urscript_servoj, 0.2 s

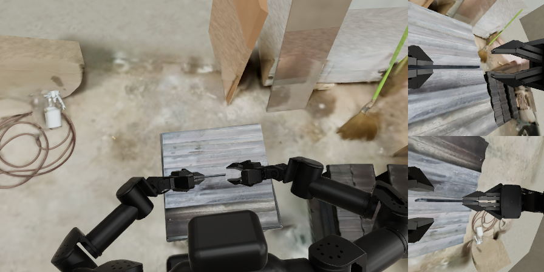R joints -41 -64 75 -117 -19 10 24, 371 -82 234, 23 75 -62, 94 0 35, 39. L joints -18 46 -51 -107 2 11 -36, 380 41 186, 21 -77 -60, -94 0 -33, 5. Camera 59 34 1376, 39 -2 -92, -10 -100 -2
servoj([-0.7139, -1.1145, 1.3131, -2.0458, -0.3366, 0.1821, 0.4206]) # right
rq_move(163) # right
servoj([-0.3149, 0.8104, -0.8954, -1.8738, 0.0307, 0.1860, -0.6227]) # left
rq_move(243) # left

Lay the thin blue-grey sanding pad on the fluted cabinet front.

servoj([-0.7127, -1.1110, 1.3146, -2.0407, -0.3361, 0.1814, 0.4218]) # right
servoj([-0.3147, 0.8113, -0.8926, -1.8738, 0.0305, 0.1848, -0.6173]) # left
rq_move(255) # left
